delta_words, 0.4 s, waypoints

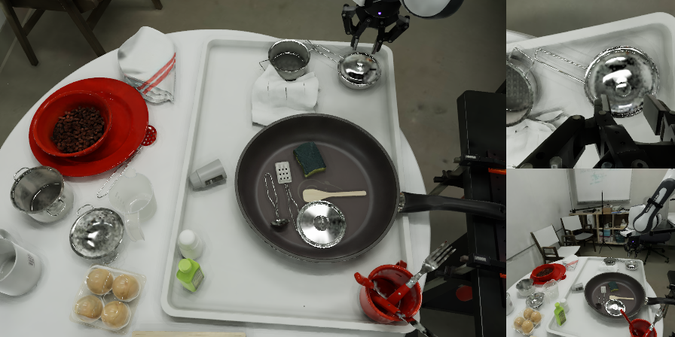R 238 679 644, -1 100 3, 97 2 -25, 38. Camera 785, -1 89 45, 100 1 0

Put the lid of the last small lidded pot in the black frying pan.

R right 4 down 49 near 1 tipnear 2 ccw 1 tipright 1 open 1
